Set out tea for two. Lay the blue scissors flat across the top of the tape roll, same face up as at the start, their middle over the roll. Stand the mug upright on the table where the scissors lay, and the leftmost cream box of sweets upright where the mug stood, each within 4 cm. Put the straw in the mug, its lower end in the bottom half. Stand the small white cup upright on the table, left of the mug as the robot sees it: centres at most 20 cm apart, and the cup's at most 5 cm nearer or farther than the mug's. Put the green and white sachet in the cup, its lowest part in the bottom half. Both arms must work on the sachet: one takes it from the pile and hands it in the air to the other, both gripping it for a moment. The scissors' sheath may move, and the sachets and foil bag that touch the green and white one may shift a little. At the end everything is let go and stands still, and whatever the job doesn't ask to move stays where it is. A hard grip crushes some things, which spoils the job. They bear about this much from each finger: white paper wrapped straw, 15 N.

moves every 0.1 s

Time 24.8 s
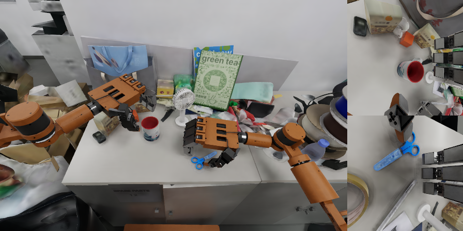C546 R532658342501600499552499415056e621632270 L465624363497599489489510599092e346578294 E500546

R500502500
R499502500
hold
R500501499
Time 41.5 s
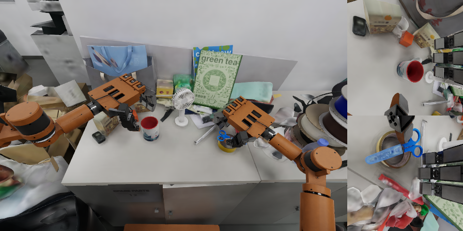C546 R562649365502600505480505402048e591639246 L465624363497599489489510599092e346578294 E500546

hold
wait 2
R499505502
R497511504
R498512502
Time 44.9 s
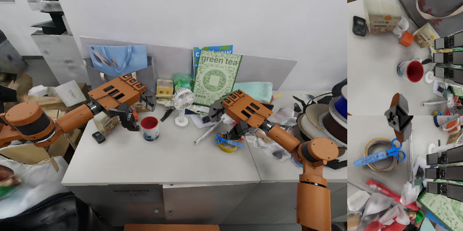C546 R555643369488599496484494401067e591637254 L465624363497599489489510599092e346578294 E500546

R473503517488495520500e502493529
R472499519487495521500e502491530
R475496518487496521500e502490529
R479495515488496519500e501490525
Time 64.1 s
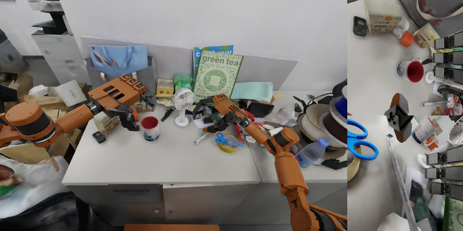C546 R539652381450581469503466406067e593630275 L465624363497599489489510599092e346578294 E500546

R500503500
R500503500
R500502500
hold
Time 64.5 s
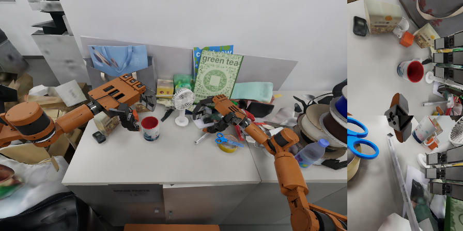C546 R539653381450581469503466406067e593630275 L465624363497599489489510599092e346578294 E500546

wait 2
R500501499
R499501497
R498502496
R498501496
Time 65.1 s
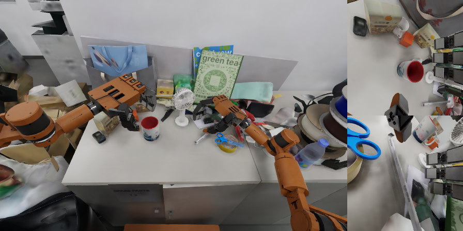C546 R539653381450581469503466406067e593630274 L465624363497599489489510599092e346578294 E500546

R498500497
R498501497
R499501497
R498500497
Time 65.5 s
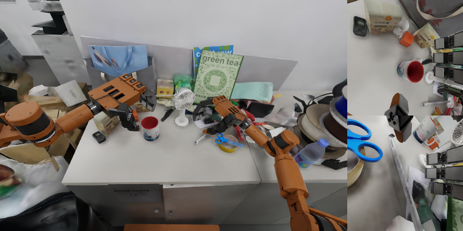C546 R539654380450581470502466406067e592631273 L465624363497599489489510599092e346578294 E500546

R498500497
R498501497
R498501497
R499500497
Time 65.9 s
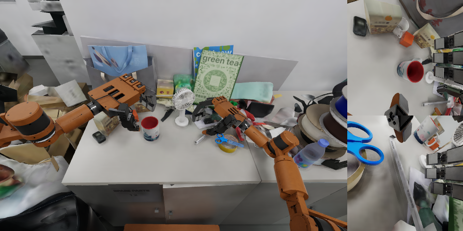C546 R538654379450581470502466406067e591631272 L465624363497599489489510599092e346578294 E500546

R499500497
R498501498
R498500498
R498500497
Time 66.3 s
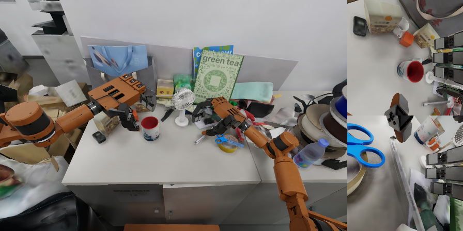C546 R538654378450581470502466406067e591632271 L465624363497599489489510599092e346578294 E500546

R499501497
R499501498
R498500498
R498500498
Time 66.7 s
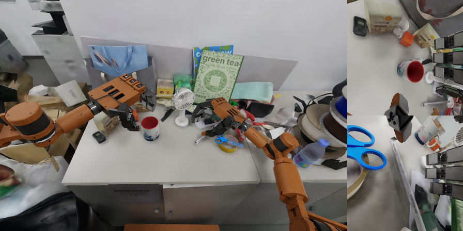C546 R537654377450581470502466406067e591632270 L465624363497599490489510599092e346578294 E500546

R498501497
R499500498
hold
hold
R499501500
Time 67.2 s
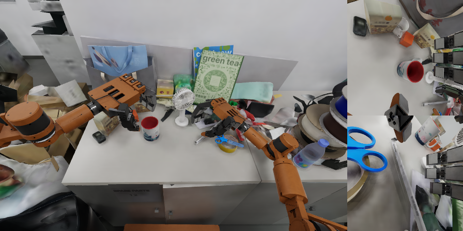C546 R537654377450581469502466406067e590632269 L465624363497599490489510599092e346578294 E500546

hold
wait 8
R499500499
R498500498
R496500497
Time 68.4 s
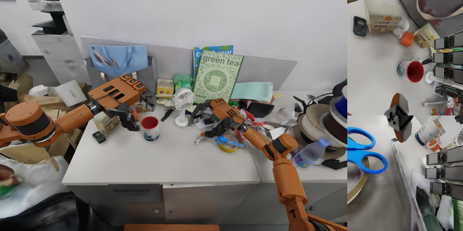C546 R536655376450581469503466406067e590632269 L465624363497599490489510599092e346578294 E500546

R495499497
R495500497
R495500496
R495499496
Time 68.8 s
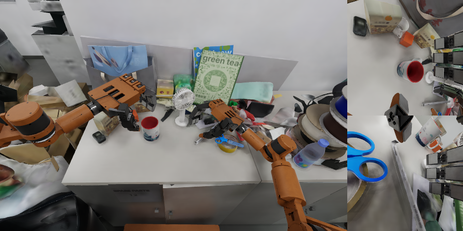C546 R534655375450581469502466406067e589633267 L465624363497599490489510599092e346578294 E500546

R496500496
R497500497
R498500497
R498499497
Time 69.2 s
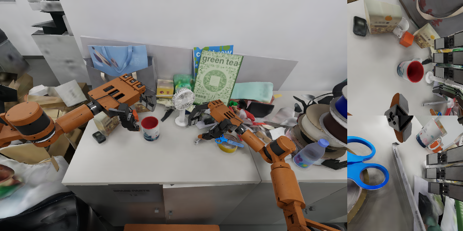C546 R533655374450581469502466406067e588633266 L465624363497599490489510599092e346578294 E500546

R497499497
R498500497
R499500498
R499500498
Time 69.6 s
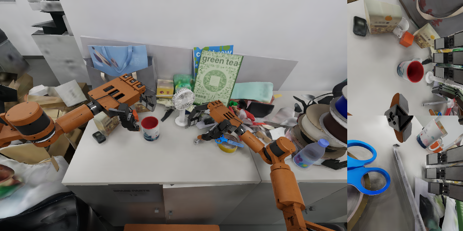C546 R532655373450581469502466406067e587634265 L465624363497599490489510599092e346578294 E500546

R498499498
R498499498
R498500498
R499500498
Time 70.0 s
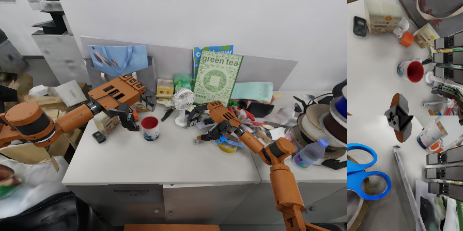C546 R532655372450581469503466406067e587634264 L465624363497599490489510599092e346578294 E500546

R499499498
R499500498
R498500498
R498499498
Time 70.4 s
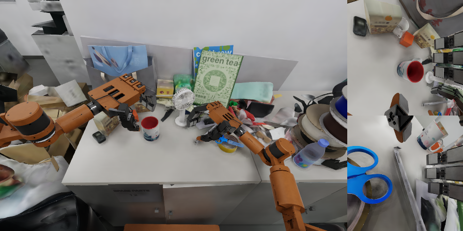C546 R531655371450581469502466406067e586634263 L465624363497599490489510599092e346578294 E500546

R498499498
R499500498
R499500498
hold
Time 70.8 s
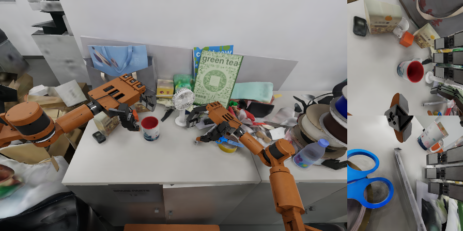C546 R531655370450581469502466406067e586634262 L465624363497599490489510599092e346578294 E500546

hold
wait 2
R501495501
R501491501
R504489504
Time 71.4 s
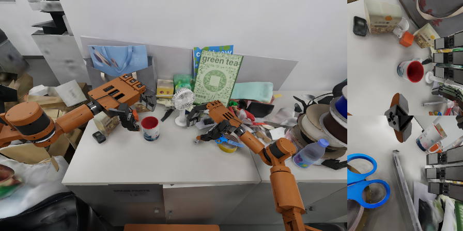C546 R531653370450581469503465406067e586634262 L465624363497599490489510599092e346578294 E500546

R507488507
R508491507
R509494507
R508496507
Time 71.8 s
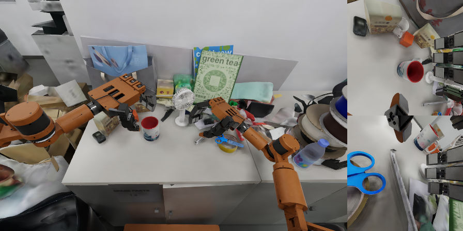C546 R534650373450581469503465406067e588634264 L465624363497599490489510599092e346578294 E500546

R507496506
R504497504
R504499504
R504500504
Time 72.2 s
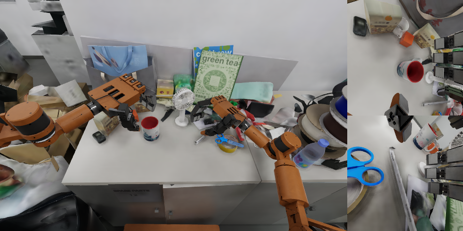C546 R536649375450581468503465406067e589633267 L465624363497599490489510599092e346578294 E500546

R505499505
R505499504
R504499504
R503500504
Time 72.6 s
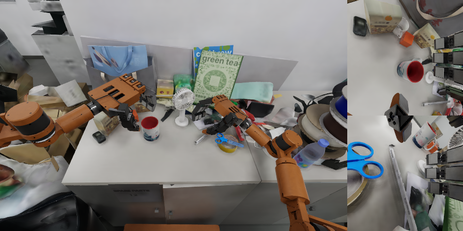C546 R538649376450581468503465406067e590633268 L465624363497599490489510599092e346578294 E500546

R503499503
R503499502
R502499502
R502500502
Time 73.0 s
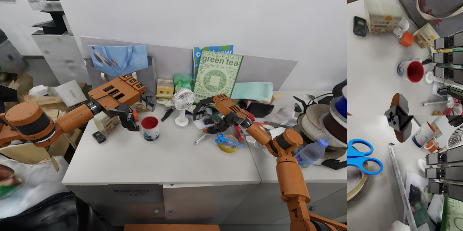C546 R539649377450581468503465406067e591632269 L465624363497599490489510599092e346578294 E500546

R502500502
R502499502
R502499502
R502499502
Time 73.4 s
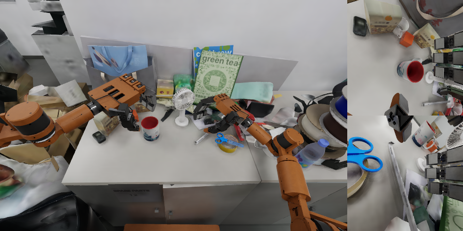C546 R539649378450581468503465406067e592632270 L465624363497599490489510599092e346578294 E500546

R502500502
R502500502
R502499501
R501499501
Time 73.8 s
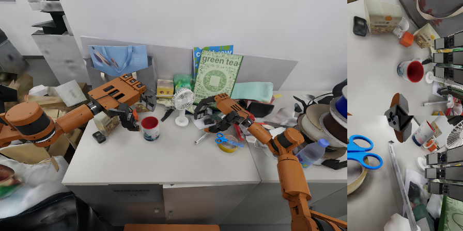C546 R540649379450581468503465406067e592632271 L465624363497599490489510599092e346578294 E500546

R501500502
R502499502
R502499502
R502499501
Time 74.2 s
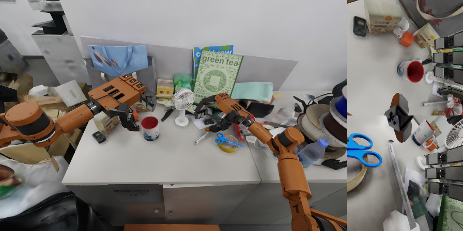C546 R541649380450581468503465406067e593631272 L465624363497599490489510599092e346578294 E500546

R501500500
hold
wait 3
R500503502
R500507503
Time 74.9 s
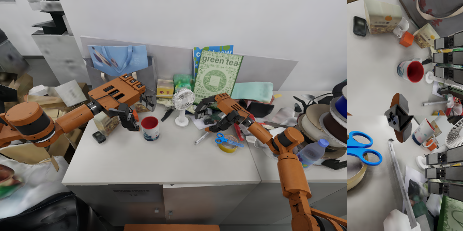C546 R541650380450581468503465406067e593631272 L465624363497599490489510599092e346578294 E500546

R500507502
R500506501
R499505500
R499505499
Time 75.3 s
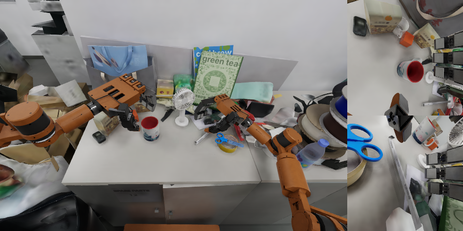C546 R541652380450581469503466406067e593630274 L465624363497599490489510599092e346578294 E500546

R499504499
R499504499
R499504497
R499504496
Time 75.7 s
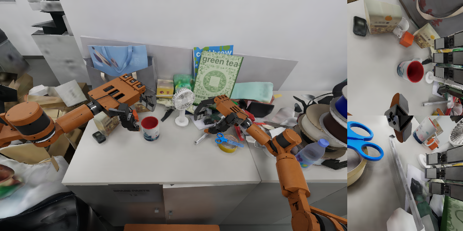C546 R541653380450581469503466406067e593631273 L465624363497599490489510599092e346578294 E500546

R498503496
R498502496
R498502495
R497502495
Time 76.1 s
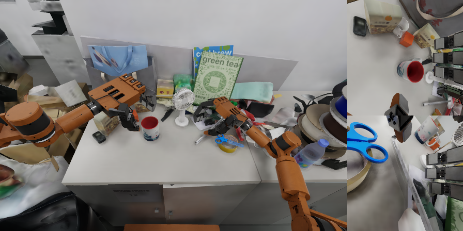C546 R540654378450581469503466406067e592631271 L465624363497599490489510599092e346578294 E500546

R498502496
R498501497
R498500497
R498500497
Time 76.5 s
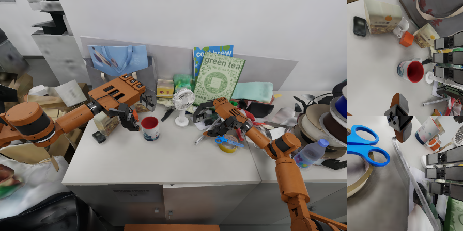C546 R539654377450581469502466406067e592632270 L465624363497599490489510599092e346578294 E500546

R498501497
R499501497
R499500498
R498500498
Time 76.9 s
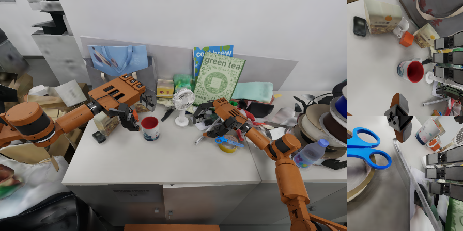C546 R539654376450581469502466406067e591632269 L465624363497599490489510599092e346578294 E500546

R498500498
R499500498
R499501498
R498500498
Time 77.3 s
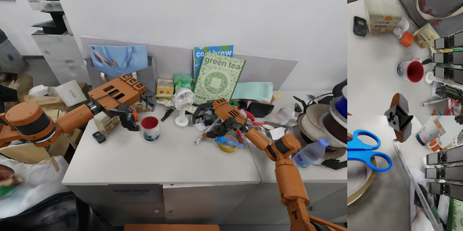C546 R538654376450581469502466406067e591633268 L465624363497599490489510599092e346578294 E500546

R498500498
R498500498
R499500498
R499500498
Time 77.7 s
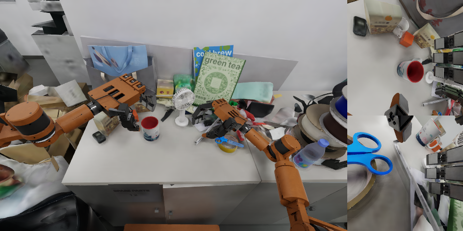C546 R538654375450581469502466406067e590633267 L465624363497599490489510599092e346578294 E500546

R498501498
R499501499
hold
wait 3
R498499498
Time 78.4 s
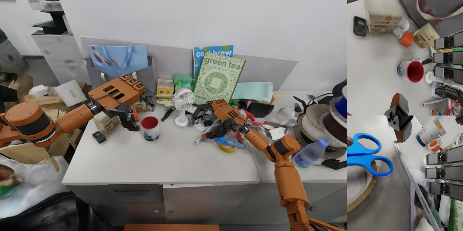C546 R537654374450581469502466406067e590633267 L465624363497599490489510599092e346578294 E500546

R496499497
R495500497
R496500497
R498500498
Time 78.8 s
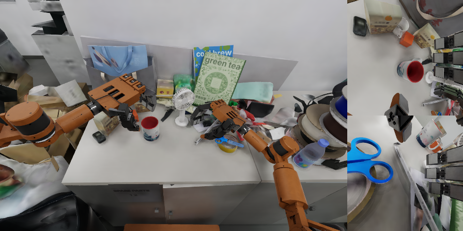C546 R536654373450581469502466406067e589634265 L465624363497599490489510599092e346578294 E500546

R497500497
R497500497
R497500498
R498500498
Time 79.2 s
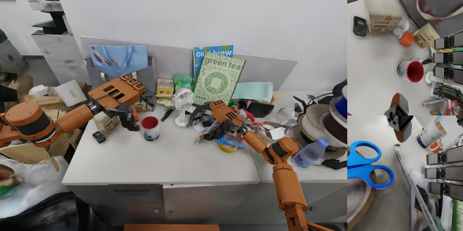C546 R535654372450581469502466406067e588634264 L465624363497599490489510599092e346578294 E500546

R498499498
R498500498
R498500498
R498500498
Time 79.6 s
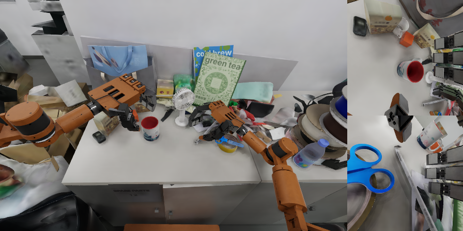C546 R534654371450581469502466406067e588634264 L465624363497599490489510599092e346578294 E500546

R498500499
R498500499
R499500498
R499500498
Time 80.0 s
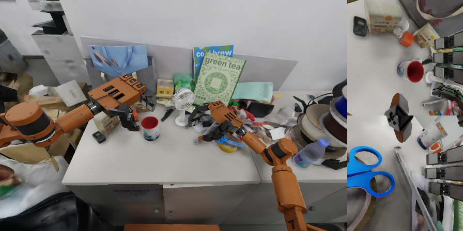C546 R533654371450581469502466406067e587634263 L465624363497599490489510599092e346578294 E500546

R498500498
R498500498
R499499498
R499500498
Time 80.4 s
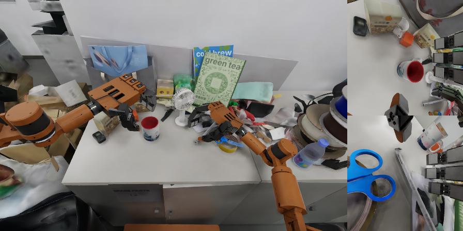C546 R532654370450581469502466406067e587634262 L465624363497599490489510599092e346578294 E500546

hold
hold
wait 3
R500496502
R500492503
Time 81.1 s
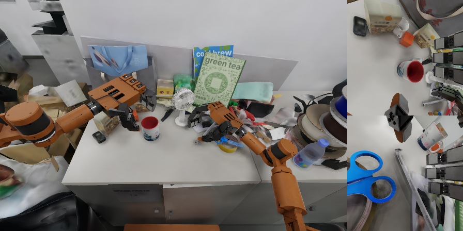C546 R532654370450581469503465406067e587635262 L465624363497599490489510599092e346578294 E500546

R500493505
R501497507
R501498507
R500498506
